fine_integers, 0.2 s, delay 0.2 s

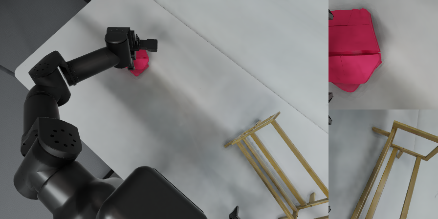R 246 -330 144, 77 22 -60, 27 -96 -1, 107. L 430 474 72, 7 3 -100, -76 -65 -7, 99. Camera 174 48 1052, 17 15 -98, 66 -75 0
24628,-33006,14390,-26710,-3607,-13435,10660,43039,47351,7229,-27966,12929,-735,9926

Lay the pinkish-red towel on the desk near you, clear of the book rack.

24628,-33006,14390,-26710,-3607,-13435,10660,42987,47325,5579,-27989,12934,-717,10007
